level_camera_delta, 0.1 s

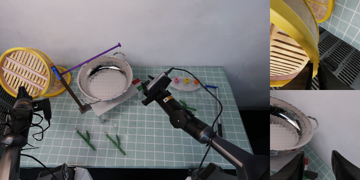R 49 568 369, -45 28 84, 70 -47 54, 34. L -469 616 307, -50 63 59, -1 68 -73, 6. Camera 849, 0 87 50, 100 0 0

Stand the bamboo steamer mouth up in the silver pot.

R509468496490502522499 L517428529531508501494
